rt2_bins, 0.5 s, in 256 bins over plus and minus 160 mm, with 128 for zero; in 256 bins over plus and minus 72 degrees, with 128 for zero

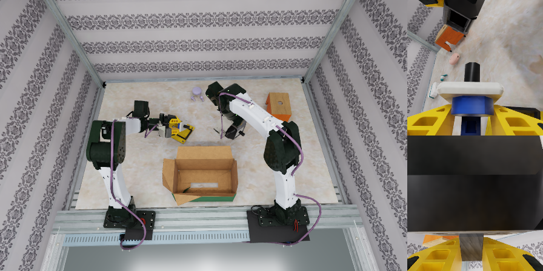R 380 -142 156, 30 -35 -89, 71 71 -4, 15. L 387 117 101, 9 -96 -26, -67 14 -73, 29. Camera -151 2 956, 49 0 -87, -2 -100 -1

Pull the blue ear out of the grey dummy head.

0 128 129 129 128 128 128 255 88 238 123 135 169 175 254
